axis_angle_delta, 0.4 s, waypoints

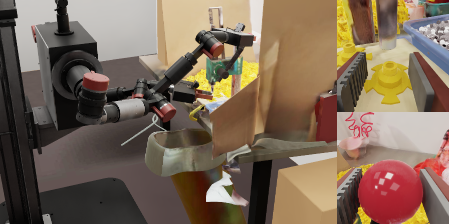R 767 -49 332, 90 38 -21, 39 -92 0, 38. L 641 29 66, 91 -37 -19, -38 -93 0, 32. Base. Camera -221 -1598 876, 34 83 -44, 92 -38 0

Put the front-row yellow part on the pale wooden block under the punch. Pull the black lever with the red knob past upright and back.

right position: 0.0 0.0 0.0; gripper: 3.0
left position: -1.9 0.8 0.4; gripper: 3.3
base: 0.0 0.0 0.0
